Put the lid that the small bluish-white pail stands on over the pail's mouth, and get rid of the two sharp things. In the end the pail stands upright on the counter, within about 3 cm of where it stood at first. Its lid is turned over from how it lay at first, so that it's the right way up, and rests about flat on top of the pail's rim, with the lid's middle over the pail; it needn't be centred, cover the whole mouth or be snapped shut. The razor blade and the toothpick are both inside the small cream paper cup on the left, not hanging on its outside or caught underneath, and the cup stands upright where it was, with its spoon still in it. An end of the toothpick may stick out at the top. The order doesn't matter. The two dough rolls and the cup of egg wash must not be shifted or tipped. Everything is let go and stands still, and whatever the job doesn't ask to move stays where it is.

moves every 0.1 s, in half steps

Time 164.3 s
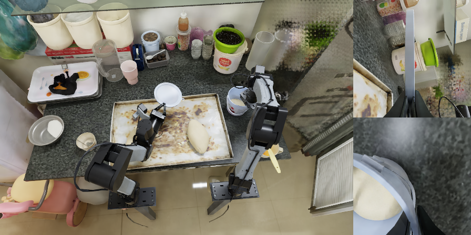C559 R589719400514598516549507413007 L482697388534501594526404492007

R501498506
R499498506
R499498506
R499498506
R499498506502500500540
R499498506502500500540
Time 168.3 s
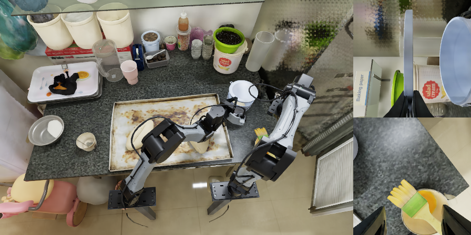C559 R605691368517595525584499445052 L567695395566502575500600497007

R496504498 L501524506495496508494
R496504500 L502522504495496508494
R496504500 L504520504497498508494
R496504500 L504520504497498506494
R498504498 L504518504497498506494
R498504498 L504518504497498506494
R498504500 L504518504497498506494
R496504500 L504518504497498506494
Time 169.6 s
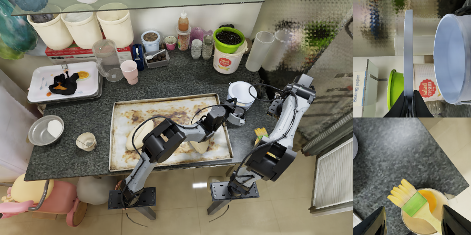C559 R605692368517595525584499446052 L567698396565505576497600496007

R496504500
R496504500
R496504500 L500516500
R498504500 L500530502
R496504500 L500544502
R496504500 L498542502
R498504500 L496526500
R498504498 L494514499505498494494
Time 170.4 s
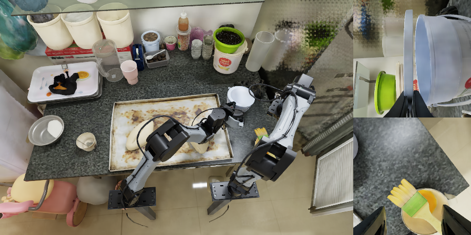C559 R605692368517595525584499446052 L567706396565509576494600493007

R498504498 L494510499505498492494
R496504500 L494514499505498494494
R496504500 L494518497
R496504500 L494516495
R498504498 L492516495
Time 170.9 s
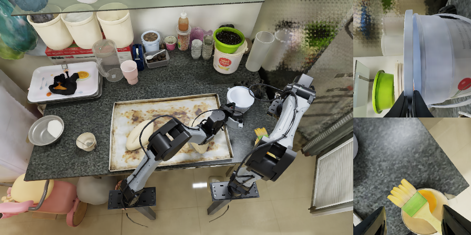C559 R605692368517595525584499446052 L568709397564508576495600494007

R498504498 L492516495
L492514495
L493512493
L493512493
L493512493
L493512493
L493512493
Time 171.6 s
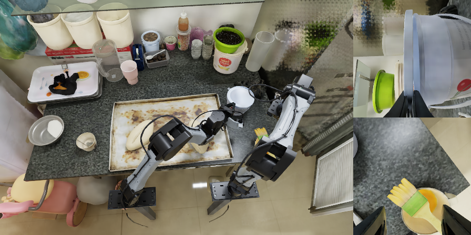C559 R605692368516596524584499446052 L568709397564506576496600495007

L493512493
L492510495
L496508496
L498508498
L498508498
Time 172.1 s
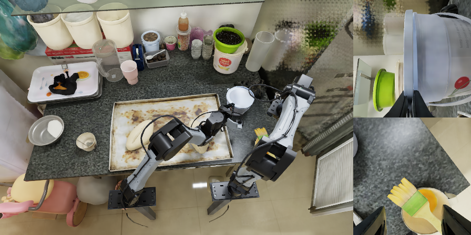C559 R605692368516596524584500446052 L567709396564505577497600496007

L498506498
L498506498
L498506498
L498508498
L498506498
L498506498
L500506498
L500506498
L500506498498502502540
L500506498498502502540
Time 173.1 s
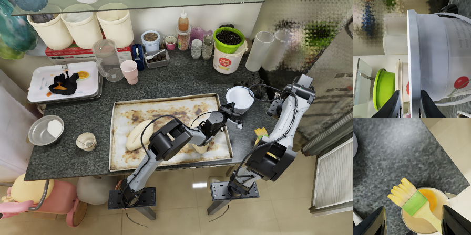C559 R605692368516596524584500446052 L567710396564505577497600496032

L500506498498502502534
L500506498498502502509
L500506498498502502505
L500506498
L500504500
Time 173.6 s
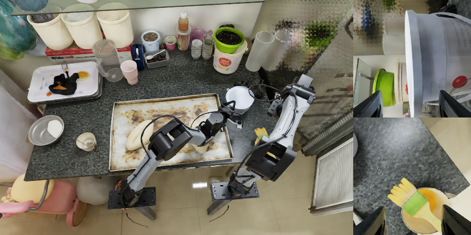C559 R605692368516596524584500446052 L567710396564505577497600496053

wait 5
L488492483
L475480467
L463446456
L463382452507500491500
L475334457512500485500
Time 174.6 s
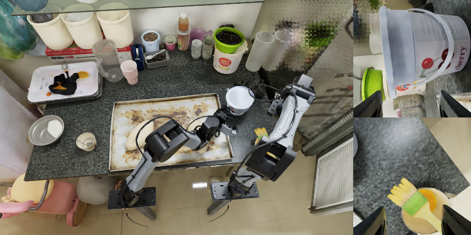C559 R605692368516596524584500446052 L560716391564514576489599490053

L480328462512500485500
L481370470507498491500
L479414476
L484456484
L489474489
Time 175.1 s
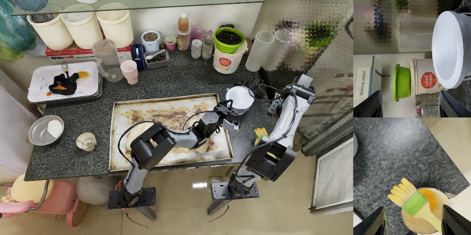C559 R605692368516596524584500446052 L558694386565506575496600495053

L491474493
L491468493
L493462493
L493460493
L493460493503498494500
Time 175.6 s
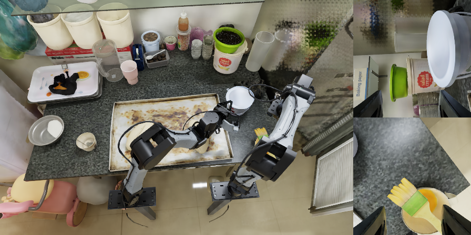C559 R605692368516596524584500446052 L558696386565508575494600494053

L493458493503498494500
L493458493503498494500
L493458493503498494500
L493458493503498494500
L493456493503498494500
L493460493505498494500
L495468493503498494500
L494472495
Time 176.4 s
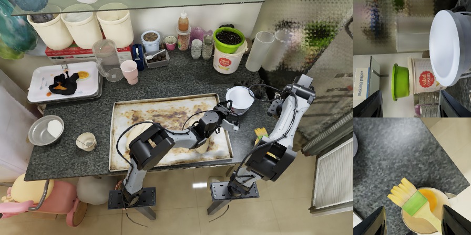C559 R605692368516596524584500446052 L558694385565508575494600494053

L496470496
L496470496
L496470496
L496470496
L496470496
L496472496
L496480498
L498490500
hold
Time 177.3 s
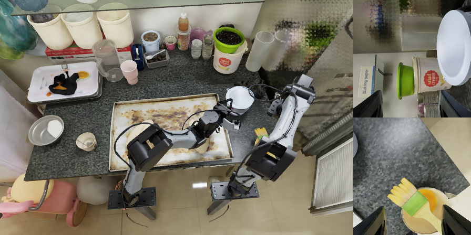C559 R605692368516596524584500446052 L557690385565506576496600496053

hold
hold
hold
hold
hold
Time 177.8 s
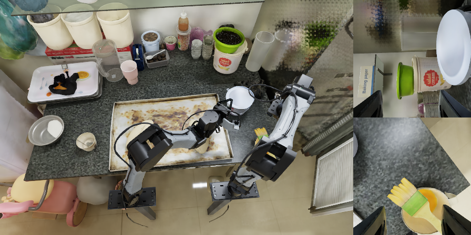C559 R605692368516596524584500446052 L557690385565506576496600496053

hold
hold
hold
hold
hold
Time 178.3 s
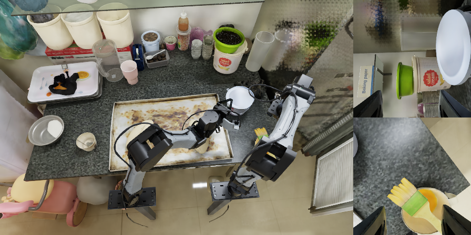C559 R605692368516596524584500446052 L557690385565506576496600495053

done
